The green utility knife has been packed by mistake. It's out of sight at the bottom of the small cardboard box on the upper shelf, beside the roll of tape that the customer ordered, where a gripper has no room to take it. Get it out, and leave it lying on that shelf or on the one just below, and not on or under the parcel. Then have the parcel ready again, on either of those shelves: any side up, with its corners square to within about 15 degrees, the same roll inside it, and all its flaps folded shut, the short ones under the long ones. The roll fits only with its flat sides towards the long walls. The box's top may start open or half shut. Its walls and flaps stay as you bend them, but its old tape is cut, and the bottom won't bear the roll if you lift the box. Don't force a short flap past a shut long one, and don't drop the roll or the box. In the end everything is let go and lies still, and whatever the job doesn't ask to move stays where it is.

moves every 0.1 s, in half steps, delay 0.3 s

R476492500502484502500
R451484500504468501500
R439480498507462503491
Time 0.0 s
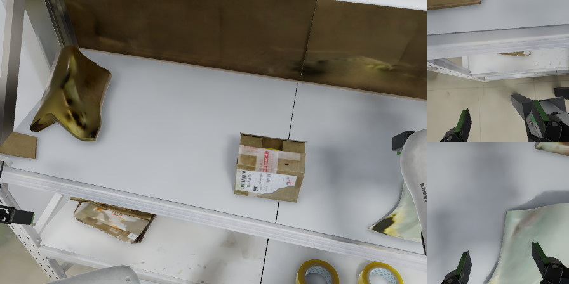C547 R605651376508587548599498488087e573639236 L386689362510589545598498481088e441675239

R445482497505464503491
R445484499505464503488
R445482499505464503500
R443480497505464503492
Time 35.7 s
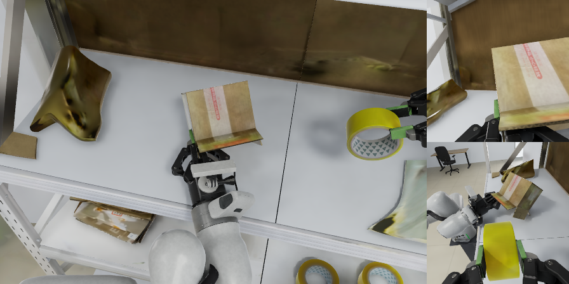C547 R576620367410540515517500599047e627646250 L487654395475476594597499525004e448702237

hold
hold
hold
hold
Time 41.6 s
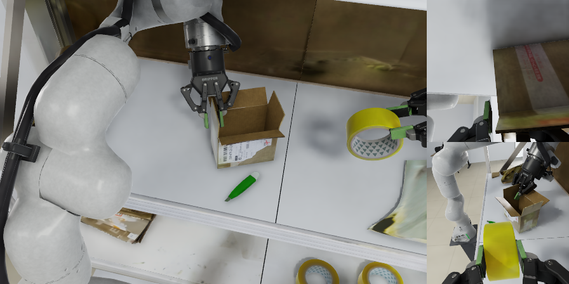C547 R576620367410540515517500599047e627646250 L499656402510582444598501518030e439621342

L497440531
L497440529
R480498524500494500490 L497468517
R461498545500488500490 L501494504
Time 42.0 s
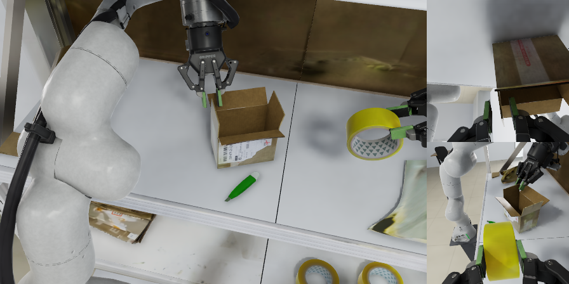C547 R576620367410540515517500599047e628646251 L498644408510582444598500518030e441626353

R451498561500486498490 L502500498
R455496558500488498490 L492498489507498491500
R461492549500488500490 L484502486511498482500
R461496549500488500490 L476504478515496479500
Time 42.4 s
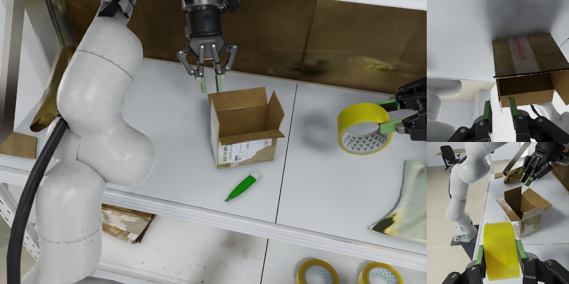C547 R570621373409540510511500599047e629643256 L497639410510582443598501518030e444633363

R457498556500488500490 L475504474515496479500
R457496556500488500490 L487508480513498480500
R462496551500488500490 L484510486511496480500
R460498551500488498490 L481504481513496480500
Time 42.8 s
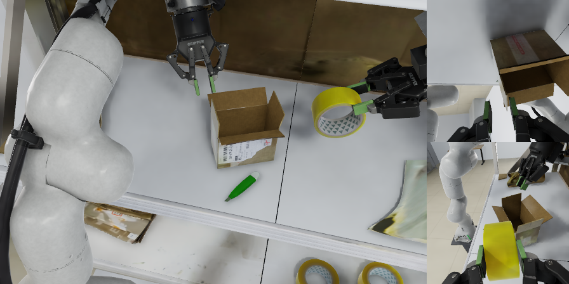C547 R561620383409541501502500600047e629636271 L494637407521585451597487519030e438623346

R460496551500488500490 L482502479513498480500
R461496549500488500490 L485506482511498482500
R479498532500492500490 L492506489506498489500
R486496525502494500490 L493504493507498491500
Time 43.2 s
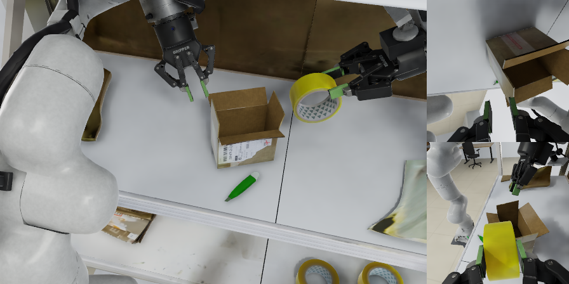C547 R552619394409542493493500600047e626631285 L490638404534585460594471519030e435618328

R487496520502494500490 L493502493506500489500
R480500526 L490502489506498489500
R480500524500496498490 L492502491505498493500
R491498518 L497502494503500495500
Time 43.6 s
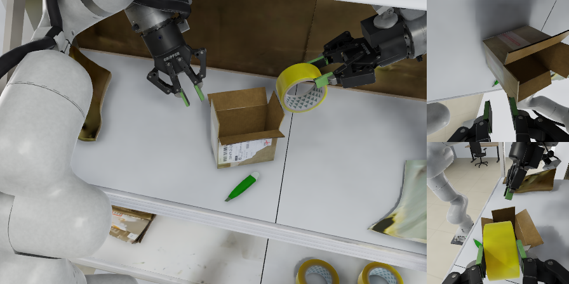C547 R546619401410542488486500599047e622628296 L488638402544583466590460517030e434617317

R494498513500496500490 L497502496503500495500
R492500513 L495502497503500493500
R492500513500496500490 L495500495503500495500
R492500513 L495500495501498496500
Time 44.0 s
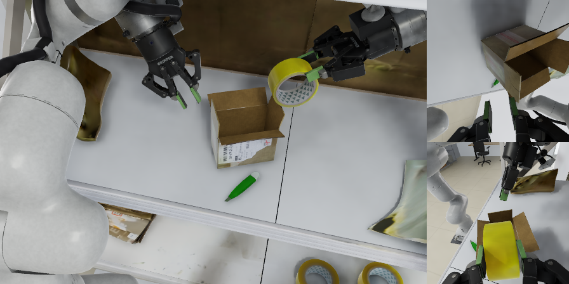C547 R543619404411542485484500599047e620627302 L487638400547583469588456517030e434617312

R494500511 L497502496501498496500
R497500507 L498502498
hold
hold
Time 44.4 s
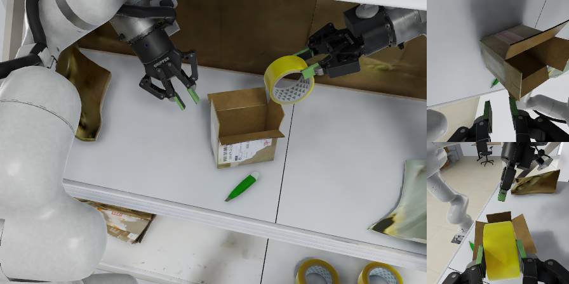C547 R541619406411542483482501598047e618627305 L486638399550581471586453516030e433617310

hold
R471500497
R442500491502498498490
R421502489
R452502494
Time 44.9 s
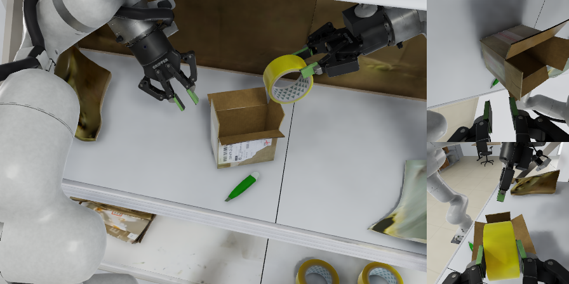C547 R540619407411542483482500598047e617627306 L486638399551581471586452516030e433617309

R462504492501502496490
R454508489501500494490
R429508487503500491490
R453538496503502483490
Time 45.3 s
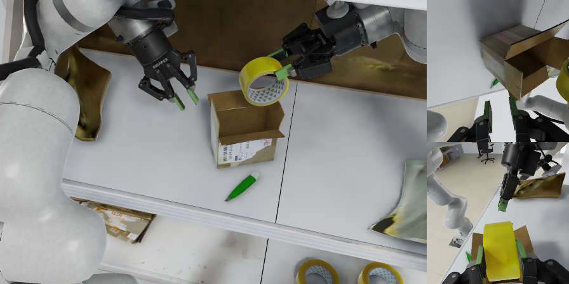C547 R528619405412544483481500598047e613625306 L486638399551581471586452516030e433617309

R488562498506502473490
R502574498505500471490
R493572497506500473490
R492566499506500477490
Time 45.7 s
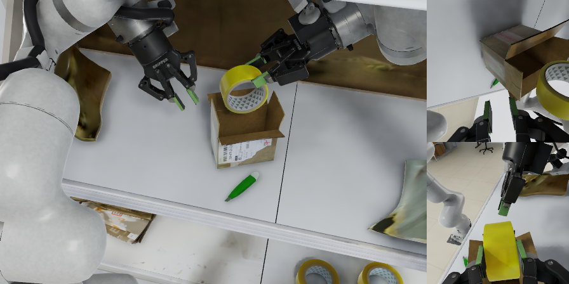C547 R517624403417553484481500598047e609623305 L486638399551581471586452516030e433617309

R496564501506502477490
R496562499504502477490
R494560499505502479490
R494540501504500487490
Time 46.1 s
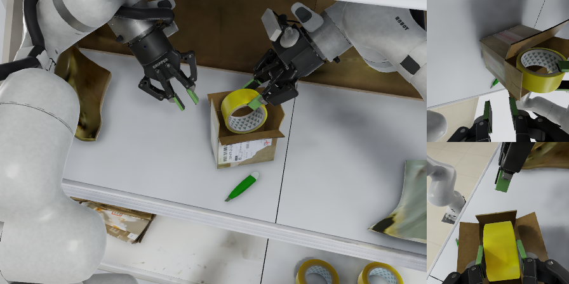C547 R516639403429569486480500598047e605621303 L486638399551581471586452516030e433617309

R500530500503500491490
R502528500503500491490
R498530500503500491490
R498522500501500494490
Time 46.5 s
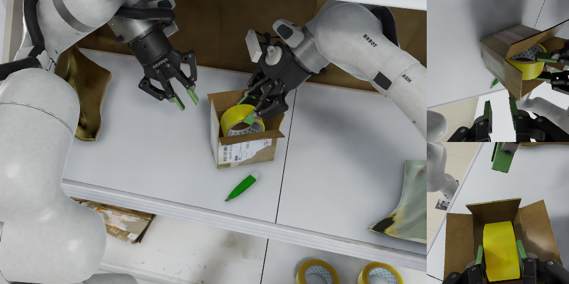C547 R515650402438578488481500598047e602620302 L486638399551581471586452516030e433617309

R502514502501502496490
R502512502
R500514500501500496490
R500516498
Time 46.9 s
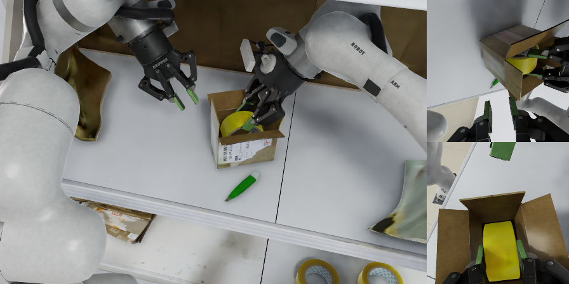C547 R515654402442580488481500598047e601620302 L486638399551581471586452516030e433617309

R500516500
R500514500
R502508500
hold
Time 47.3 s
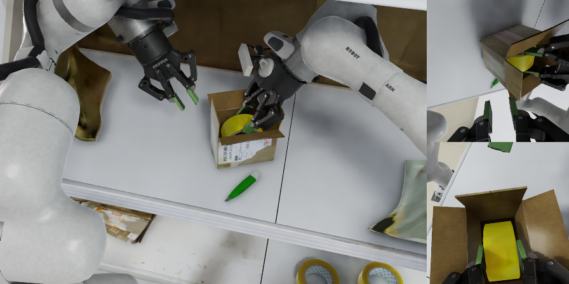C547 R515657402443581489481500598047e601620301 L486638399551581471586452516030e433617309

R502498500502500498514
R502500500502500498508
R500500498500500500508
hold
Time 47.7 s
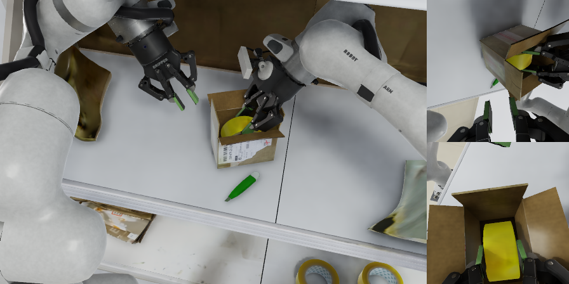C547 R515658403443582489481500598047e601620301 L486638399551581471586452516030e433617309

hold
hold
hold
hold
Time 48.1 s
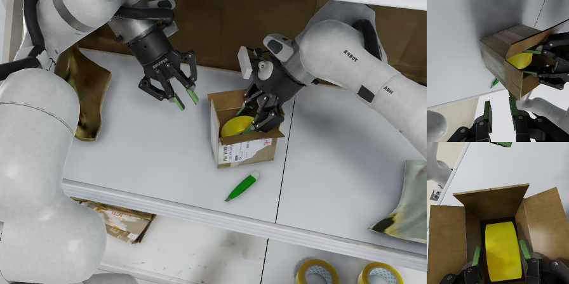C547 R515658402444582489481500598054e601620301 L486638399551581471586452516030e433617309

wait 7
R504470501
R508440501
R512428500
R511434502509500507500
R509438507518500513500
R510452498516500512500
R535470502519500505482
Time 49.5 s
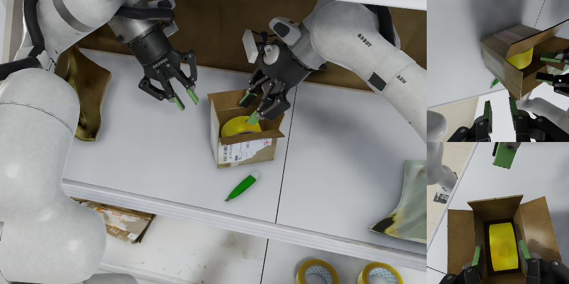C547 R516647403442581490480498598054e601620301 L486638399551581471586452516030e433617309

R549478514529502503482
R567484513528504499465
R574498506524504496475
R557508513521502492483
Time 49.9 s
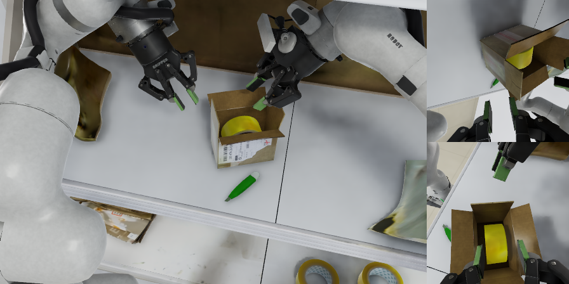C547 R521637404437578502481482596047e608622297 L486638399551581471586452516030e433617309

R553514514521502492477 L520510489500500500473
R563520512523504492484 L541518477502498500473
R548518506517504495486 L539518479502498500476
R512538496506502499500 L521526492502498500485
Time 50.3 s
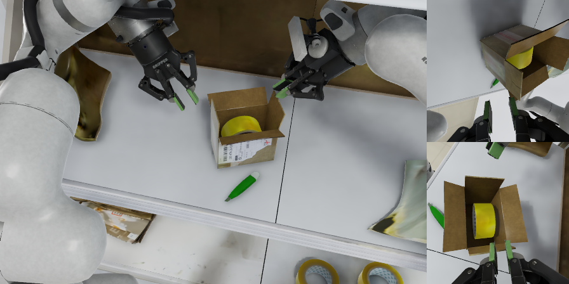C547 R534636407439577518482465592015e616625289 L486639399551581471586452516028e433617308

R486560498 L511538504500498498495
R487556504 L513538506
R500522502 L510516498
R506496497 L502498498
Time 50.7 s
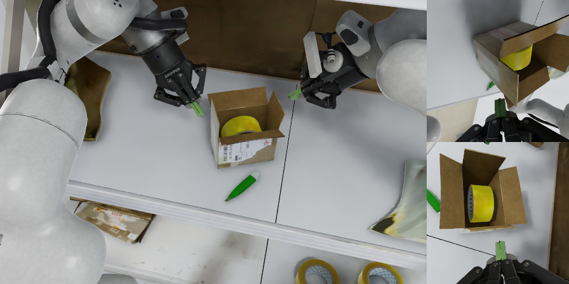C547 R541642408441577525482457589000e621628283 L492643396551581472586452517002e434617304

R489494494 L518496501
R468496493 L536496506
R456494493 L548496510
R459496497 L546500511
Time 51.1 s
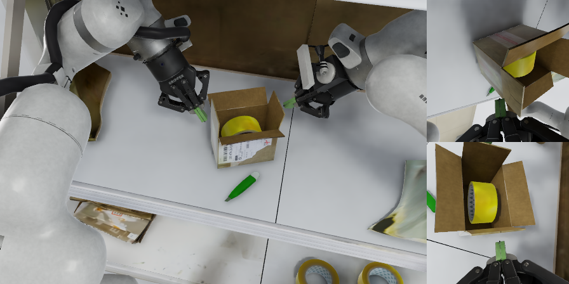C547 R540647408441577526483457589000e621628283 L494646396551581472586452517001e434617304

R463498496 L540510510
R464500494 L536516508
R475502496 L521512505
R482508499 L511514502
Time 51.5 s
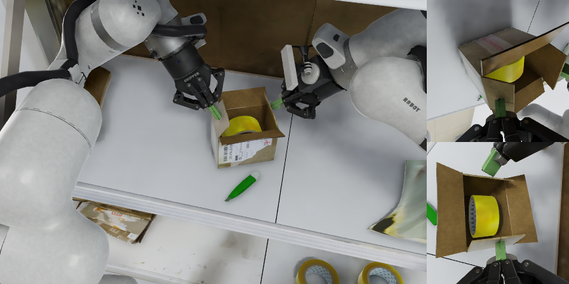C547 R531646406441577526482457589000e619627284 L502646398551581472586452517001e435617307

R486512500 L506518501
R482514499 L508522501
R486508500 L506514501
R492508499 L502504500
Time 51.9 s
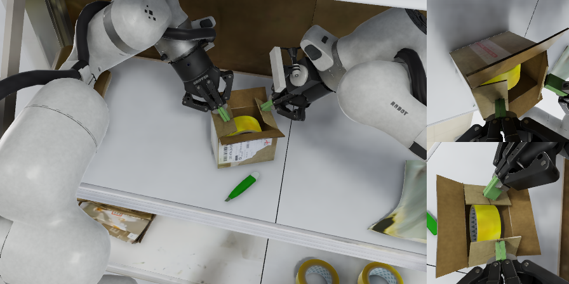C547 R527647405441577526482457589000e618626284 L506649399551581472586452517001e435617308

R496512501
R496516501
R496514501
R498510500
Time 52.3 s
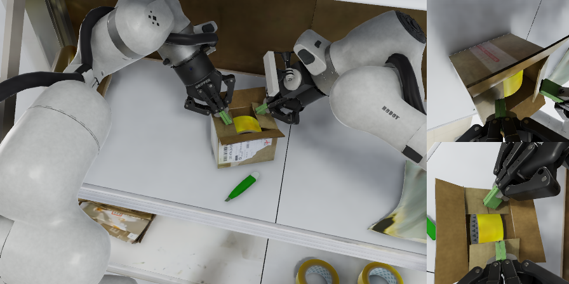C547 R524649405441577526482457589000e617626284 L507651399551581472586452517001e436617308

R500504500
hold
hold
hold
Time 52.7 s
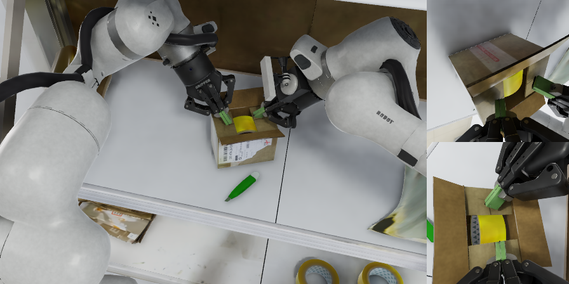C547 R523651405441577526483457589000e617626284 L507651399551581472586452517001e436617308

R508464487 L498464514
R510428472 L492426528
R509438446 L494434552
R505478434 L497474567
R501506445 L506500560
R501500443 L506496558
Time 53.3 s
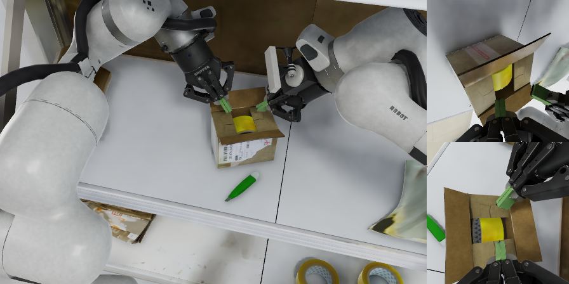C547 R524642401441576526483457589000e618627282 L507642403552581473585451517001e436617312

R500500439 L502492561
R500504439 L504498562
R503524455 L505520554
R501544467 L505532544
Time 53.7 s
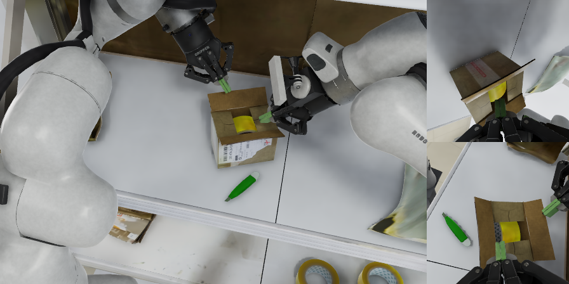C547 R524640388441577525482457589000e622630275 L507640416552581473585451517001e435617326

R498564488 L503554520
R499568504 L504568499
R500548510 L500550490
R501516504 L501516494
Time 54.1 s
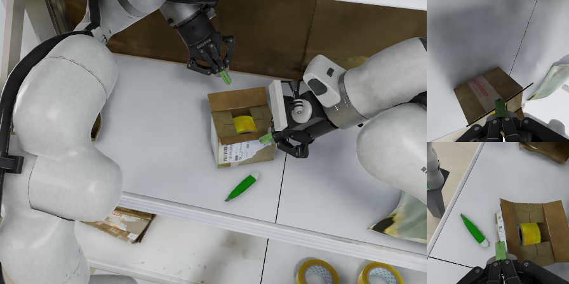C547 R524646379441577525482458589000e626635268 L508645426552581472586451517001e435619336

R502494500
R500484512 L502486486
R495476529 L505474471
R492466536 L506464463
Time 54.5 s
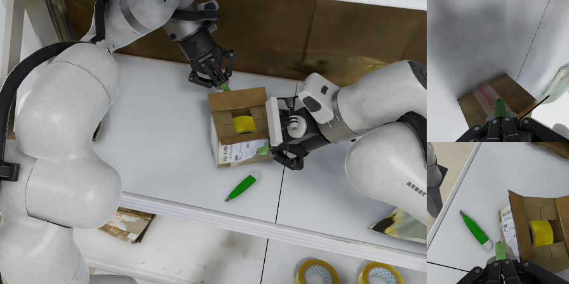C547 R524654380441577526483457589000e627636267 L508653425552581472586451517001e436618333

R491464532 L506466464
R493472534 L508480462
R494480539 L509488456
R489492546 L510496450
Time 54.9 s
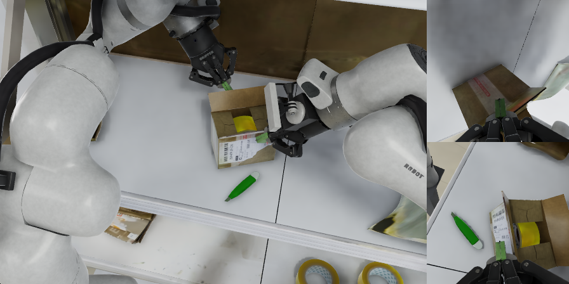C547 R523649385441577526483457589000e624633271 L509647420552581473586451517001e436618329

R489494546 L511498454
R493498530 L506502475
R496504523 L505508481
R495508521 L505510479
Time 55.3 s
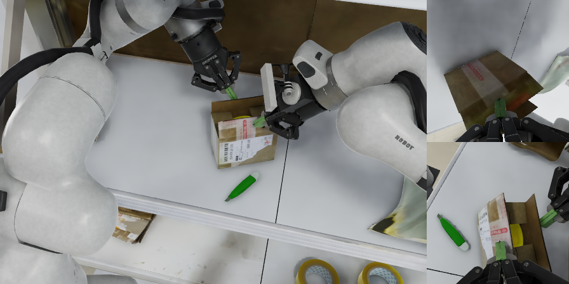C547 R521645393442577526483457589000e621629277 L511645410551581472586451517001e436617322

R494510525 L506510475
R493508519 L505506481
R496508511 L503510491
R499510506 L501514496
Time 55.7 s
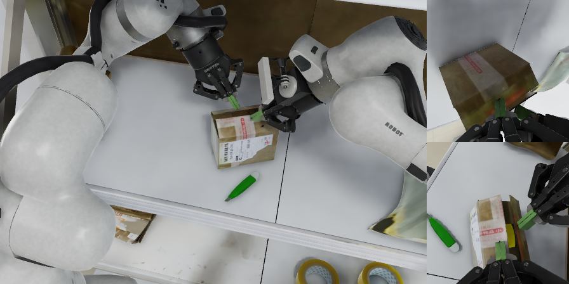C547 R521646398441577526483457589000e618627280 L512646405551581472586452517001e436617317

R497514507 L501516496
R497514507 L501514494
R497514509 L503512493
R497508507 L501508496
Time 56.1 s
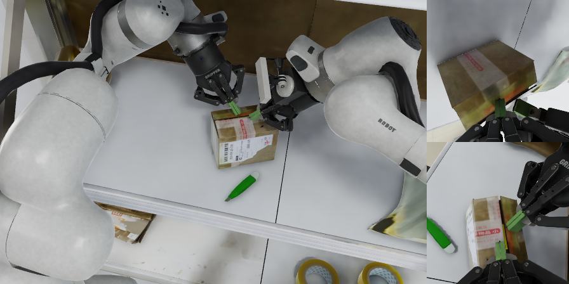C547 R520648400441577526483457589000e617626282 L512648403551581472586452517001e436617314

R497504505 L502504500
hold
hold
hold
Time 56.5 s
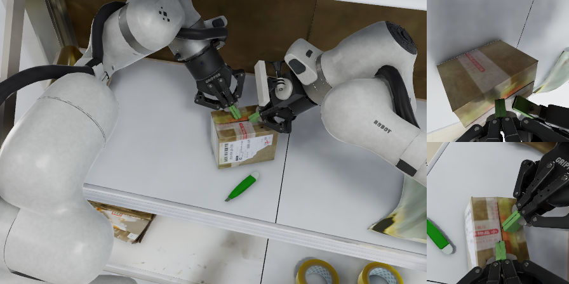C547 R520650400441577526483457589000e617626282 L513650402552581472586451517001e436617312

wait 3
R516470501500500500514 L479472497498502500514
R533438505500500500505 L457440495498502500507
R556444505498498500530 L432442495500500500531
R561476504498498498521 L426474496500500502522
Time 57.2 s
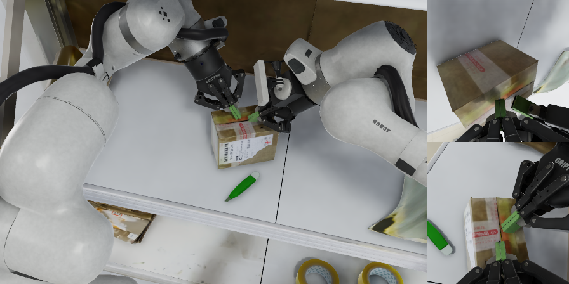C547 R520650401441577526483457589001e617626282 L512650402552581472586451517002e436617312

R556498505500500500524 L438498494500500500521
R555490501502500500540 L439492496500500500538
R557488501500500498533 L434488493500500500529
R555490501500500498525 L436490494500500502527
